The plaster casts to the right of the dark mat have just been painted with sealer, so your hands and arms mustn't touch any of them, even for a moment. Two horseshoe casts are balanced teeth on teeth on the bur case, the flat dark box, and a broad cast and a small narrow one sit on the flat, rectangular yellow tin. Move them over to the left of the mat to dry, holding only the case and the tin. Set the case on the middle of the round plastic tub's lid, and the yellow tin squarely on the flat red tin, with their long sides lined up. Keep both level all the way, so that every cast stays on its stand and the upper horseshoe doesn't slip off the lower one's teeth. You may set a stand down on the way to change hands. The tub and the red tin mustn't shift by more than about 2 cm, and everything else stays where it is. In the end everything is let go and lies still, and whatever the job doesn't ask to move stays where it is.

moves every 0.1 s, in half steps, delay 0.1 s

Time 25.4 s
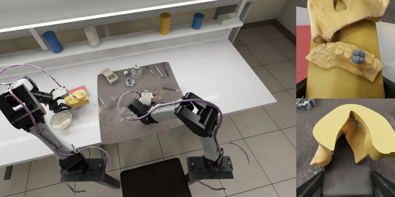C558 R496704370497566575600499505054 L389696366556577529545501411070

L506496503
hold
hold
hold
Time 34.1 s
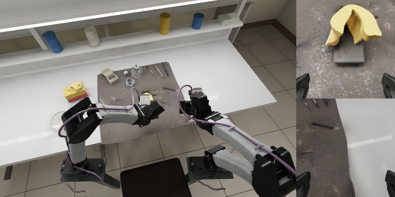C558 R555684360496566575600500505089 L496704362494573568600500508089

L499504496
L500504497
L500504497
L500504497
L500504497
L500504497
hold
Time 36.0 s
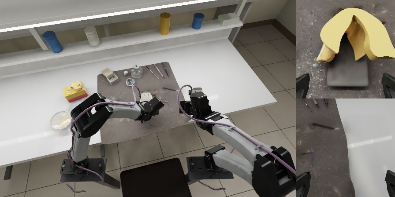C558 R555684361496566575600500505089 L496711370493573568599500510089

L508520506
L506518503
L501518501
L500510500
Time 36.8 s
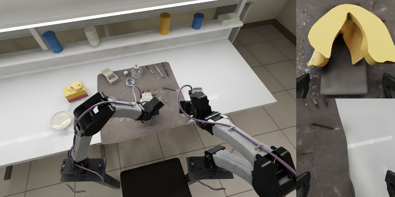C558 R555684361496566575600500505089 L497713372495573568600500508089

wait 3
L499502499500500500460
L499502499500500500460
L499502499500500500460
L499502499500500500460
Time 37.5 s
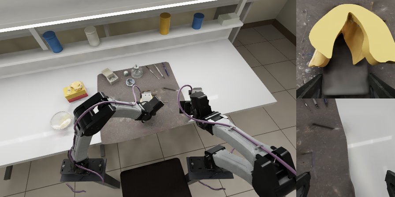C558 R555684361496566575600500505089 L497713372494573568600500508054

L499502499500500500460
L499502499500500500460
hold
hold
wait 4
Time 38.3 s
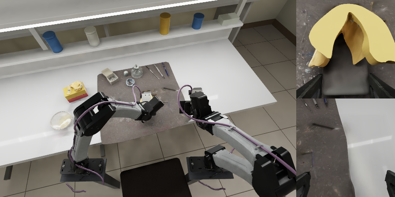C558 R555684361496566575600500505089 L497713372495573568600500508054

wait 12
L499490499
L499476499
L492448497
L486418497
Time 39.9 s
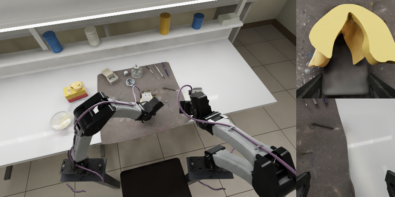C558 R555684361496566575600500505089 L497713372495573568600500508054

L463396496
L448382500506496495490
L414388502509494492490
L388406498509494495490
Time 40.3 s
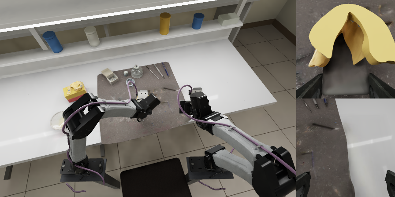C558 R555684361496566575600500505089 L488703369493576565600502509054

L370434493507494496490
L369448495510496496490
L373454496511498495490
L381454502514500492490
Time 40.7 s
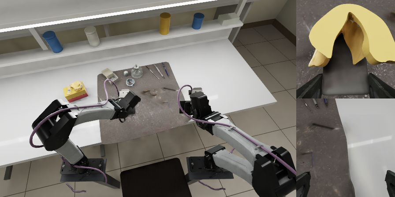C558 R555684361496566575600500505089 L462701363487578561599505515054

L387450508517502489490
L391450509519502491490
L391452504519504491490
L391454498519506493490
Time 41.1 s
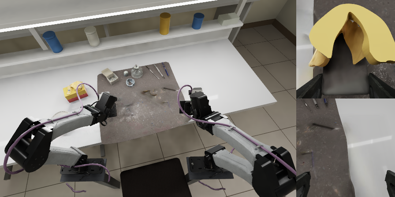C558 R555684361496566575600500505089 L438700359485578560598503521054

L391456487517508495490
L394456481517510498490
L405458475516512499490
L415464471514514500490
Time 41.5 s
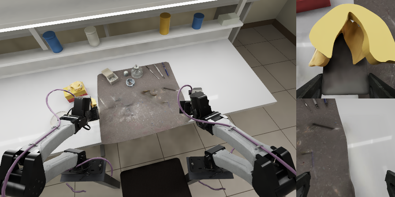C558 R555684361496566575600500505089 L419699354483578561597500526054

L436468473513516502490
L453470479511518503490
L461468482511520503490
L461466485514518503490
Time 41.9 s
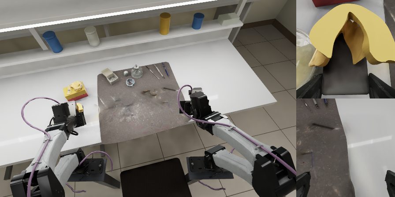C558 R555684361496566575600500505089 L405699346482578560596500529054

L464466488514516503490
L472464494515518505490
L490464507515518505490
L499462517517518506490
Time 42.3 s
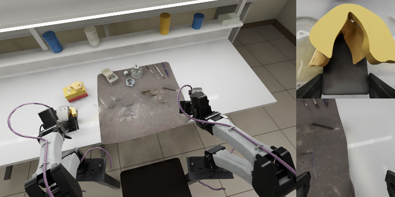C558 R555684361496566575600500505089 L398699339484579559596498529054

L502460526518514508490
L501458527518512508490
L498458527518510508490
L498458527518508508490
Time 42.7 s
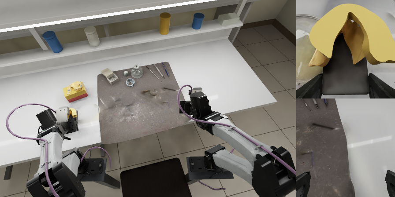C558 R555684361496566575600500505089 L398699339487579560597498525054

L496462525515506508490
L494466522514504506490
L491472520510502505490
L492478515508500506490
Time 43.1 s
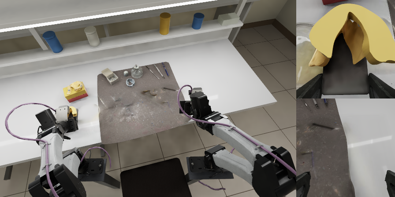C558 R555684361496566575600500505089 L399696341487576564598498522054

L493486510506500503490
L497496503
hold
hold
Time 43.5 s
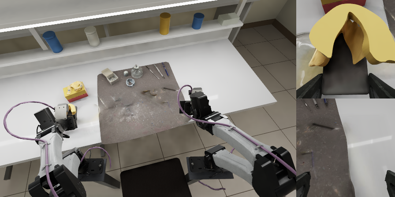C558 R555684361496566575600500505089 L398694342486574566598499522054

hold
L486502497
L473502495
L455504493
L446502493
L444506493500506503490
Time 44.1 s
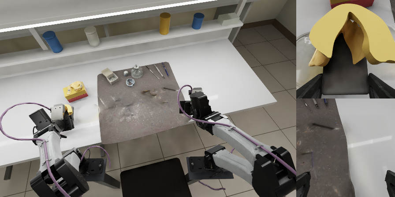C558 R555684361496566575600500505089 L391695341484575565597498525054

L448510494500508503490
L456518497503510503490
L462528497503510503490
L479532501503510500490
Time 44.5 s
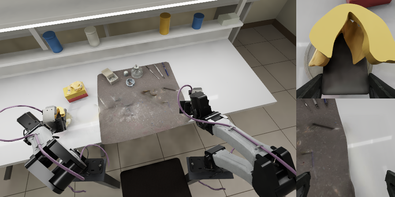C558 R555684361496566575600500505089 L382698339484575564597499526054

L494528503503510500490
L506526503503508500490
L511528500501506499490
L516530493500504494490
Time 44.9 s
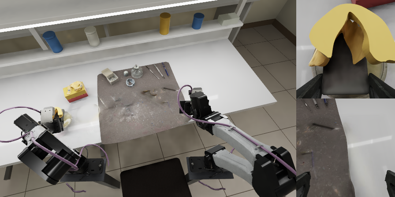C558 R555684361496566575600500505089 L378699341482573566597502523054

L520530489497502491490
L521526491497502491490
L521526491497502491490
L523526489496502490490
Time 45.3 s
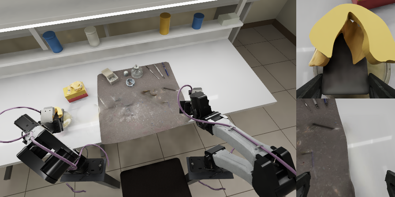C558 R555684361496566575600500505089 L378699341482572567597503523054

L524526488496502490490
L520522489496502490490
L514516492497502491490
L510508496
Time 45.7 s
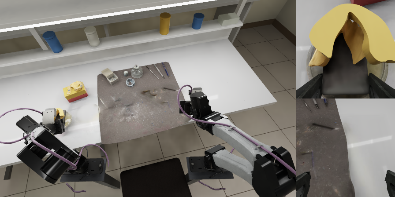C558 R555684361496566575600500505089 L380702340484573566598501522054

L507506496
L506506495
L506506495
L504506496
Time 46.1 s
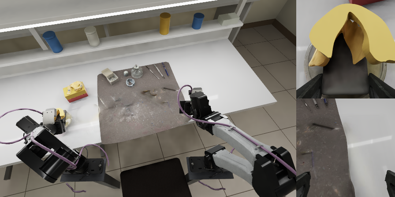C558 R555684361496566575600500505089 L380702340486573567598500521054

L504506496
L504506496
L504506496
L504506496
L504506496
L504504496
L504504496
L504506496
L504506496
L503504497
L503504497
L502504496
L500502497499498499537
L500502497499498499537
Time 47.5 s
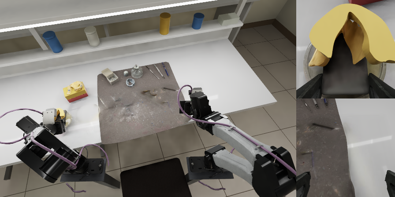C558 R555684361496566575600500505089 L380702340486573566598500521056

L500498497499500501531
L492488500
L493480487
L495472477
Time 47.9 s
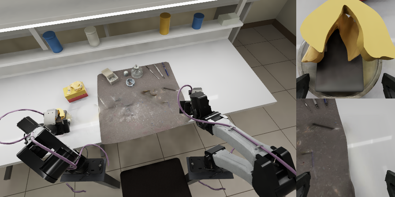C558 R555684361496566575600500505089 L382703339488575565598497521089

L497448465
L497424462504502507500
L495400469505504509500
L498388477505508509500
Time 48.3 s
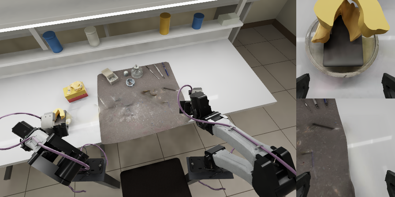C558 R555684361496566575600500505089 L382696331485576563597497526089

L506406486505510506500
L509424489504510504500
L507450496506508503500
L501462504505506506500
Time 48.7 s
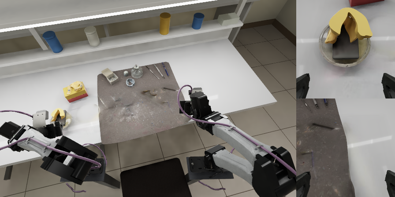C558 R555684361496566575600500505089 L383687328487577563597497524089

L494468508507506510500
L487468512508504512500
L481466512510504513500
L480466514509504516500
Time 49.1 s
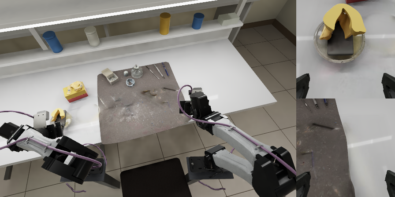C558 R555684361496566575600500505089 L385686327490577562597494523089

L484470512508504514500
L487480510507502510500
L490488507504502507500
L493494504
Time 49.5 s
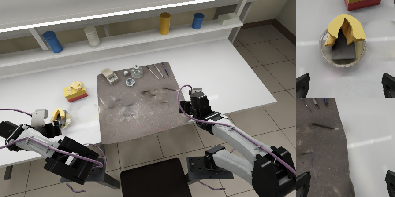C558 R555684361496566575600500505089 L383683328487575565598498522089

L496498501
hold
hold
hold
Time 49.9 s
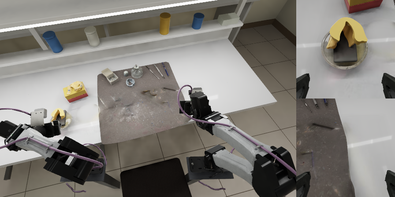C558 R555684361496566575600500505089 L382682329486574566598500521089

hold
hold
hold
hold
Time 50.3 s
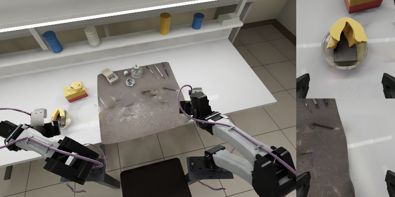C558 R555684361496566575600500505089 L382682329486574566598500521089

hold
hold
hold
hold
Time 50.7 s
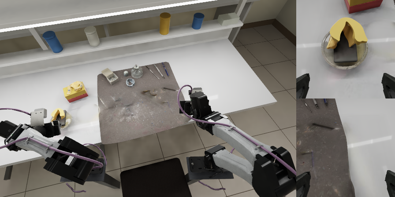C558 R555684361496566575600500505089 L382682329486574566598500521089

hold
hold
hold
hold
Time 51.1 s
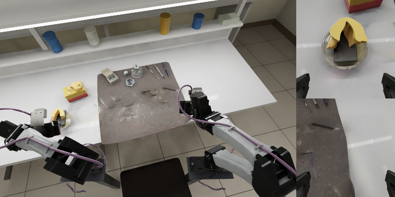C558 R555684361496566575600500505089 L382682329486574566598500521089

done
